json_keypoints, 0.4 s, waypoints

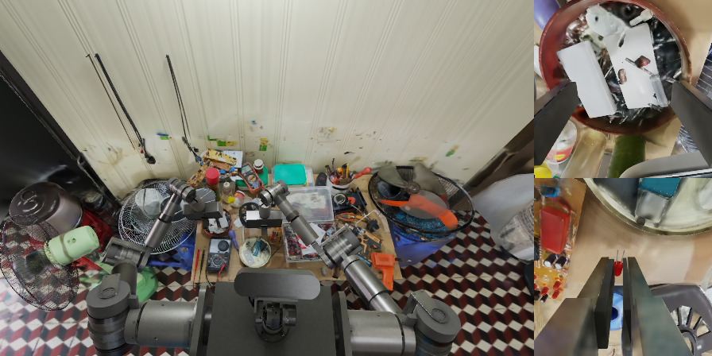R 452 29 82, -1 1 -100, -8 100 1, 4. L 483 275 104, 14 -12 -98, -8 99 -13, 56. Camera -84 26 1330, 55 0 -83, 4 -100 3
{"right": {"points": [453.2, 28.1, 201.7, 453.5, 16.9, 81.5, 451.5, 41.3, 81.8]}, "left": {"points": [466.4, 288.9, 222.6, 479.5, 312.6, 99.7, 485.8, 237.6, 109.3]}}

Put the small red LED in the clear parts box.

{"right": {"points": [458.0, -73.7, 298.1, 450.2, -72.0, 178.0, 443.8, -52.5, 180.4]}, "left": {"points": [466.4, 288.9, 222.3, 479.5, 312.3, 99.4, 485.8, 237.6, 109.1]}}
